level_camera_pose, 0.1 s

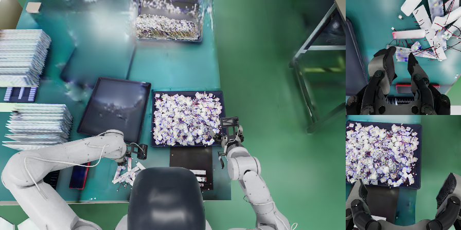R 232 998 376, -10 56 82, 99 2 11, 121. L -230 1155 281, 0 100 1, -3 1 -100, 18. Camera 1220, 0 91 41, 100 0 0
R558749344490556582599502511121 L442789320500600501497501400018

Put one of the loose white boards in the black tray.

L448785326502600506496506400011
